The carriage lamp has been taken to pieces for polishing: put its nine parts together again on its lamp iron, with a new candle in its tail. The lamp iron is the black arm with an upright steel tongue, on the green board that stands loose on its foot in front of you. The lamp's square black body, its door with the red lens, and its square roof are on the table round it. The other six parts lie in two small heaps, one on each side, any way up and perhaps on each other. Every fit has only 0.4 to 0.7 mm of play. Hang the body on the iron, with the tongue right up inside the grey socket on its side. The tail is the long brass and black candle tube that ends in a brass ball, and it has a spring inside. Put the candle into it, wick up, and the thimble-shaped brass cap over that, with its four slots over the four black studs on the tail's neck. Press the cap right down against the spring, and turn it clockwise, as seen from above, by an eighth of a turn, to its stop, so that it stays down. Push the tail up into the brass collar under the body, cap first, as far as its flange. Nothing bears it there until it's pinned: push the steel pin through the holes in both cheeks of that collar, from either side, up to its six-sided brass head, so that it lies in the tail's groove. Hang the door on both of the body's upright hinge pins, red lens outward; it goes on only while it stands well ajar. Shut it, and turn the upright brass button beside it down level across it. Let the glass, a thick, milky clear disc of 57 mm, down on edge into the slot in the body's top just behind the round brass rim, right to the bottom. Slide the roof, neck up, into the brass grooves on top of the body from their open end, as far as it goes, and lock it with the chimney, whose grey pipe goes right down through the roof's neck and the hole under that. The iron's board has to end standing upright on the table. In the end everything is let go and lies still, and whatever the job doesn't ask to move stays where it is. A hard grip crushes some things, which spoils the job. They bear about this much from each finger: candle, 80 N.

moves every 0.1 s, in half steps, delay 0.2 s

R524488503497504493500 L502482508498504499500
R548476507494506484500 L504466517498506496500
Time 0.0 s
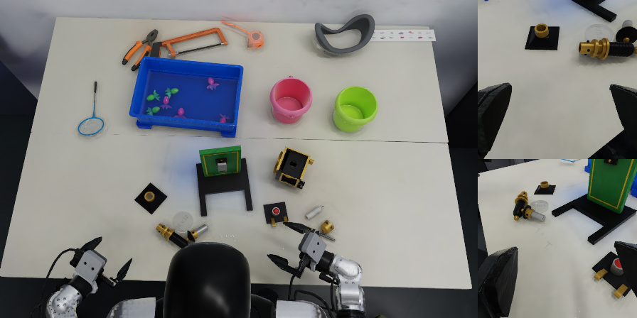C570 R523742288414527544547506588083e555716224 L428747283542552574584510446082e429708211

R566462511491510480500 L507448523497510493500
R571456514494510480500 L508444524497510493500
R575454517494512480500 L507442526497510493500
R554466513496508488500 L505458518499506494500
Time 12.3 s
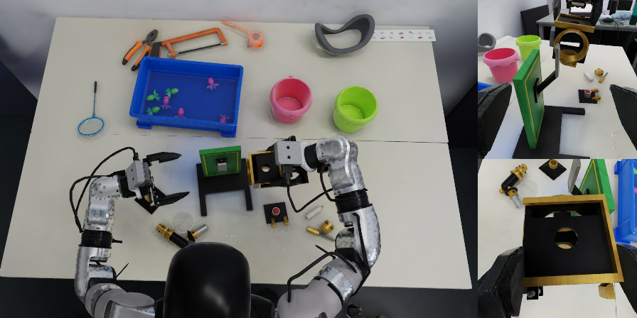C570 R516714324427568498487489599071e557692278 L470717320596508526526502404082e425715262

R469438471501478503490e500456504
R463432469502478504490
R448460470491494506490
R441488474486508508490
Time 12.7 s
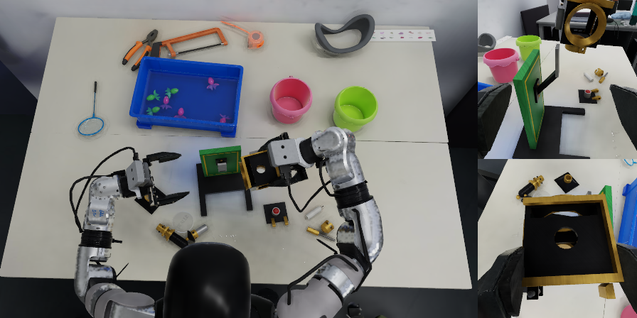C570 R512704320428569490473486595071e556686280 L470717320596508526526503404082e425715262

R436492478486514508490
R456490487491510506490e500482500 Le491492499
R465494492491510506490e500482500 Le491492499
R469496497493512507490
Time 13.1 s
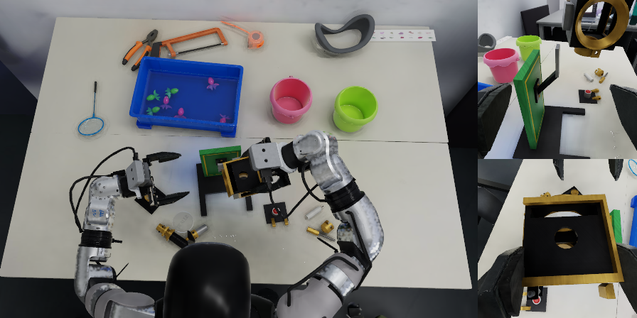C570 R503703315427567487476493597071e556684281 L470717320596509526526503404082e425715262

R467498493490512508490
R470492495493510507490
R476492497494508506490
R481490504496506507490
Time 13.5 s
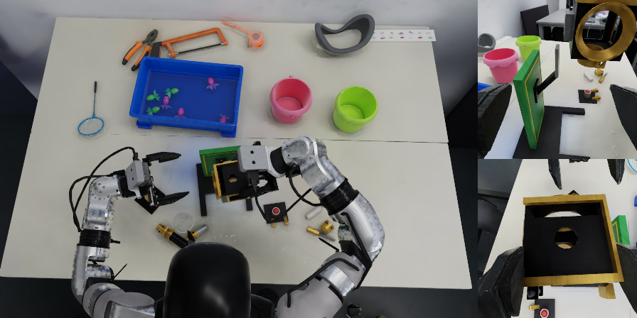C570 R498705314426566488482498598071e555682281 L470717320596509526526503403082e425714262

R484488511498504506490
R486486515500504507490
R488484519500506507490
R492484516501504506490
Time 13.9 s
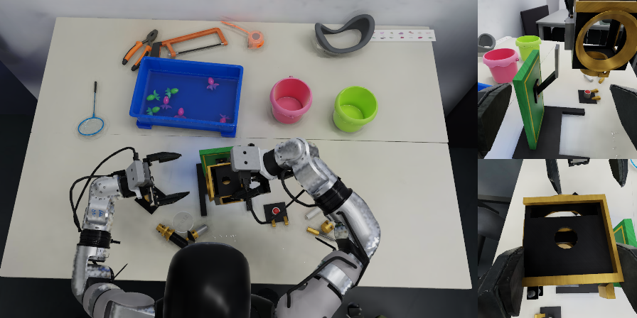C570 R495706314426566488485501599071e554683282 L470717320596508526526503403082e424714262

R494482513503502507490
R496482510504502505490
R497480508504500505490
R497480505504500505490
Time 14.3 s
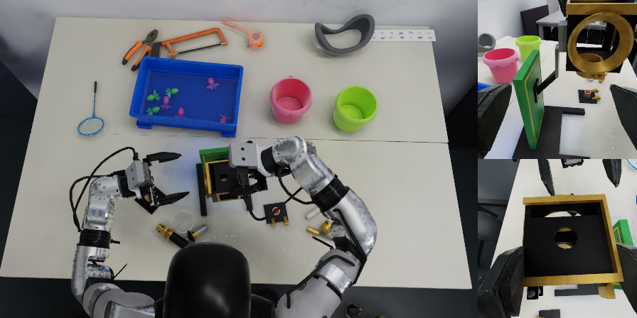C570 R494707315425565489487502599071e553683283 L470717320596508526526503403082e424714262

R498482506504500505490
R498482506504500505490
R498482506504500505490
R497486505504500505490
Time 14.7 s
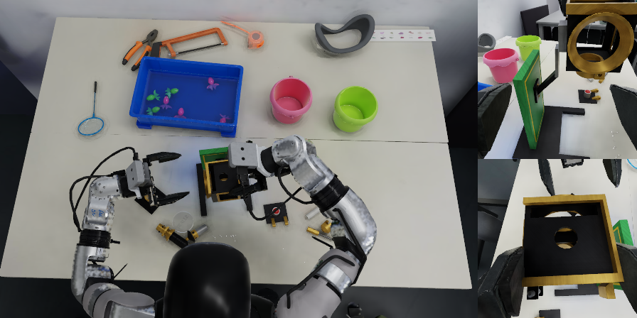C570 R494706315425565489487503599071e553683283 L470717320596508526526503404082e424714262

R499492502
hold
hold
hold
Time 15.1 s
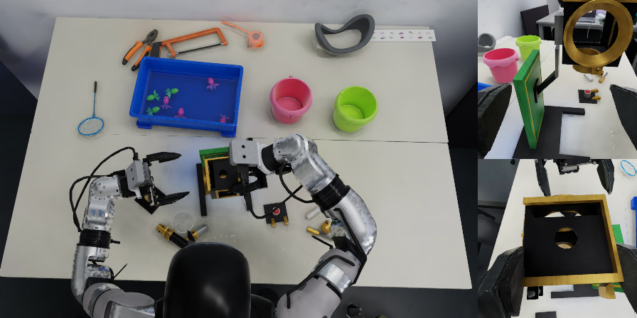C570 R493704316424564490488500599071e553683283 L470717320596508526526503404082e424714262

R500502504
R499502509496502502490
R500502507
R501502503
hold
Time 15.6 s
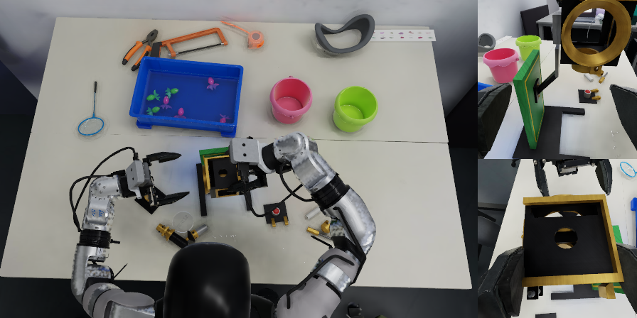C570 R493704317423563490488501599071e552683283 L470717320596508526526503404082e424714262

hold
R500508500
R501514498
R500516500
R501516498
R500514500
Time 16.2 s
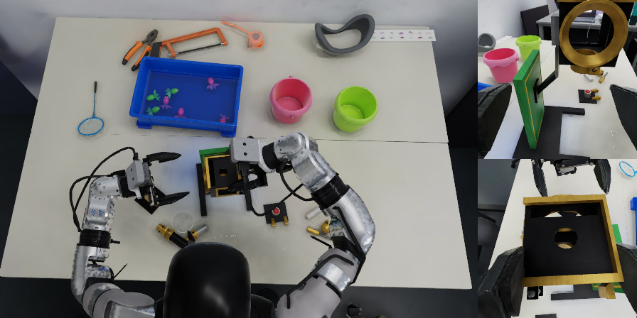C570 R493705317423562490488502599071e552683283 L470717320596508526526503404082e424714262

R501514498
R500512500
R499508497
R499506497
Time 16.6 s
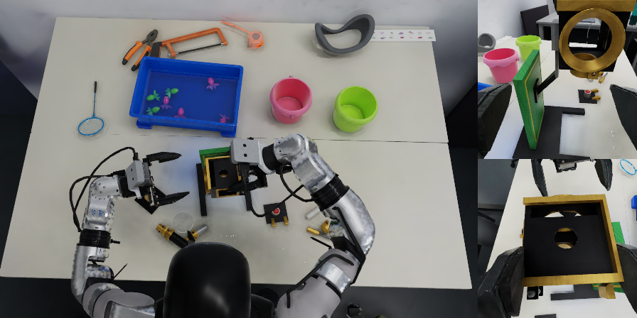C570 R493706317423562490488502599071e552684283 L470717320596508526526503404082e424714262

R499506497
R501506498
R501504498
hold
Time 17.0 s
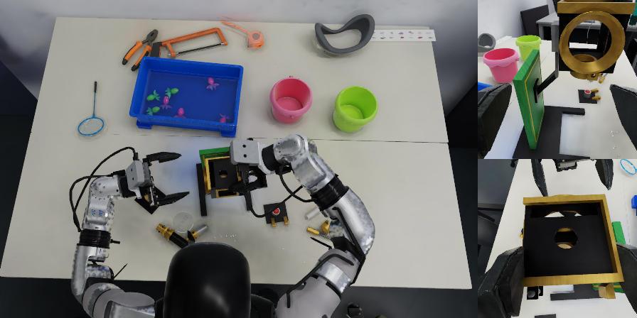C570 R493707317423563490488501599071e552684283 L470717320596508526526503404082e424714262

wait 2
R500512500
R500520500
R500520500
R500518500
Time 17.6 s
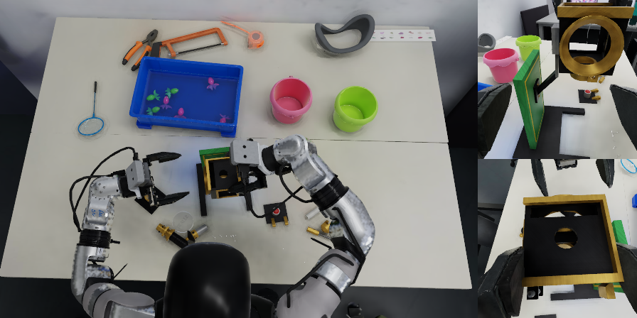C570 R493708317423563490488501599071e552685283 L470717320596508526526503404082e424714262

R500516500
R500518500
R498514499
R498514499
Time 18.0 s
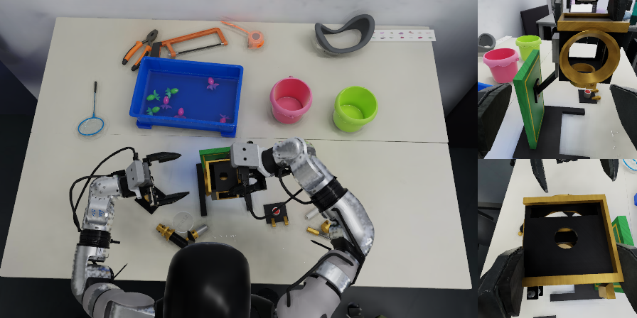C570 R493711317423563490488501599071e553687283 L470717320596508526526503404082e424714262

R500514500
R500510500
R500506500
hold
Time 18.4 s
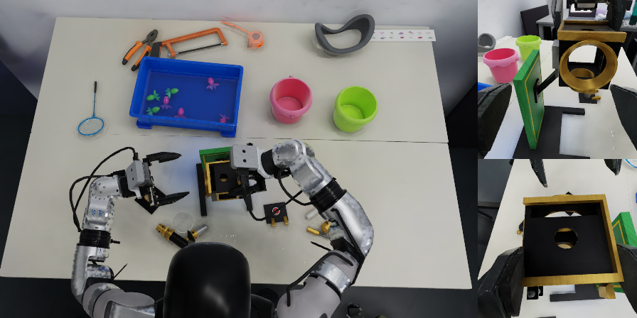C570 R493713317423563490488501599071e553688283 L470717320596508526526503404082e424714262

hold
hold
R500500500500500500514 L498506496493494500482
R500500500500500500513 L495510492487486499482
R500500500500500500510 L497516486479478499490
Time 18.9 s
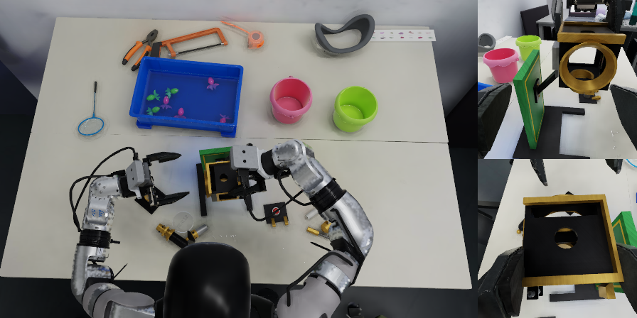C570 R493714317423563490488501599072e553688283 L470717320596509527527502404078e424714261

L496516483475472498500
R513484501 L497518482472470499500
R525468502 L496516483469470500500
R546460503500500496500 L496518483469470500500
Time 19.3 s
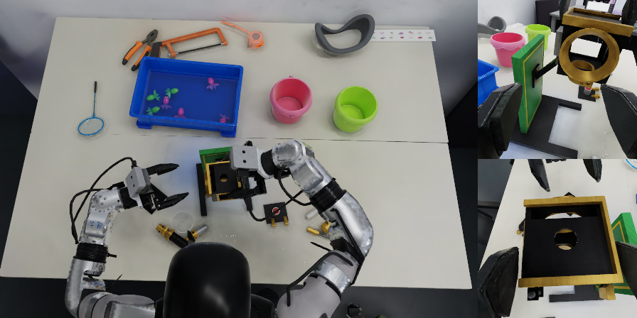C570 R493713317423563490488501599082e553688282 L469721317591513539540490409065e422715254

R561460501502498494500 L495520482469468500500
R569490496504494486500 L496518483474472500500
R574522492508490479500 L498514485477476499500
R570540490509488475500 L497514486479478499500
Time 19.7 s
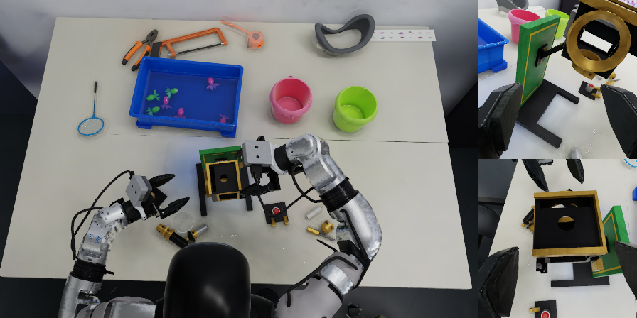C570 R501707317425565489486500599082e556684281 L468725315582522553557474422065e420715246

R574550488509488475473 L496518483478478498500
R574550488509486475473 L496518483478478498500
R574550488509486475485 L498518485478478498500
R574548488510486473500e518490478 L498518485479478499500
